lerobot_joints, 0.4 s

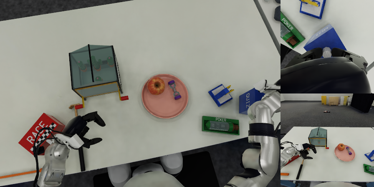R joints -34 -67 32 40 -35 49 31, 275 -474 130, 2 -1 -100, 59 -81 2, 18, tips -19 72 129, -19 96 123, -47 35 52. L joints -9 64 -20 -19 -23 22 -24, 267 132 126, -26 -77 -58, 95 -33 1, 38, tips 21 60 133, 18 102 131, 49 36 55. Camera 181 6 755, 30 -5 -95, -18 -98 0
{"right_j1.pos": -34.1, "right_j2.pos": -66.6, "right_j3.pos": 31.7, "right_j4.pos": 40.3, "right_j5.pos": -34.6, "right_j6.pos": 48.8, "right_j7.pos": 30.8, "right_grip.pos": 18, "right_thumb_x.pos": -18.8, "right_thumb_y.pos": 72.3, "right_thumb_z.pos": 128.8, "right_index_x.pos": -18.6, "right_index_y.pos": 95.6, "right_index_z.pos": 122.9, "right_middle_x.pos": -47.4, "right_middle_y.pos": 34.8, "right_middle_z.pos": 52.2, "left_j1.pos": -9.5, "left_j2.pos": 63.8, "left_j3.pos": -20.2, "left_j4.pos": -19.4, "left_j5.pos": -22.6, "left_j6.pos": 22.5, "left_j7.pos": -23.9, "left_grip.pos": 40, "left_thumb_x.pos": 21.1, "left_thumb_y.pos": 60.0, "left_thumb_z.pos": 132.9, "left_index_x.pos": 18.4, "left_index_y.pos": 101.7, "left_index_z.pos": 130.9, "left_middle_x.pos": 49.1, "left_middle_y.pos": 36.2, "left_middle_z.pos": 55.4}

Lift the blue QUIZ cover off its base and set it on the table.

{"right_j1.pos": -33.5, "right_j2.pos": -66.1, "right_j3.pos": 31.9, "right_j4.pos": 40.8, "right_j5.pos": -34.8, "right_j6.pos": 49.2, "right_j7.pos": 30.1, "right_grip.pos": 0, "right_thumb_x.pos": -18.8, "right_thumb_y.pos": 72.4, "right_thumb_z.pos": 128.7, "right_index_x.pos": -18.6, "right_index_y.pos": 95.6, "right_index_z.pos": 122.9, "right_middle_x.pos": -47.4, "right_middle_y.pos": 34.8, "right_middle_z.pos": 52.2, "left_j1.pos": -9.5, "left_j2.pos": 63.8, "left_j3.pos": -20.2, "left_j4.pos": -19.4, "left_j5.pos": -22.6, "left_j6.pos": 22.5, "left_j7.pos": -23.9, "left_grip.pos": 46, "left_thumb_x.pos": 21.1, "left_thumb_y.pos": 60.2, "left_thumb_z.pos": 132.8, "left_index_x.pos": 18.4, "left_index_y.pos": 101.7, "left_index_z.pos": 130.9, "left_middle_x.pos": 49.1, "left_middle_y.pos": 36.2, "left_middle_z.pos": 55.2}
